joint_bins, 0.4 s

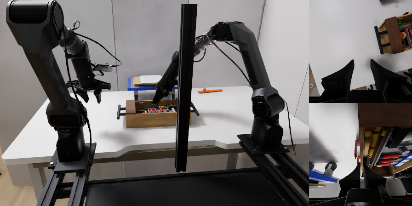R joints 32 122 -82 36 43 98, 343 12 63, 0 50 -87, -100 1 0, 5. L joints -7 67 -31 -4 38 11, 225 271 131, 33 -8 -94, -25 -97 -1, 43. Camera -617 126 475, 91 -10 -40, -11 -99 0

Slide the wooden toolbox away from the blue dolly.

135 116 151 135 115 125 0 128 128 128 128 128 128 113
